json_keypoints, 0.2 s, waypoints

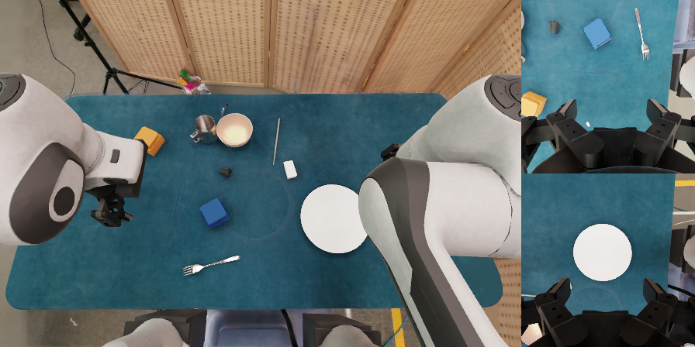R 335 -256 325, 2 0 -100, -100 1 -2, 85. L 326 250 308, -1 -1 -100, -100 -1 1, 85. Camera 162 -20 871, 36 1 -93, 3 -100 0
{"right": {"points": [333.0, -256.2, 444.5, 387.5, -256.9, 325.4, 282.5, -255.9, 323.7]}, "left": {"points": [327.8, 251.1, 428.2, 273.8, 249.1, 308.9, 378.8, 250.0, 307.5]}}

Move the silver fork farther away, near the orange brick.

{"left": {"points": [322.2, 242.7, 422.2, 288.2, 241.2, 302.7, 353.2, 242.7, 301.9]}}
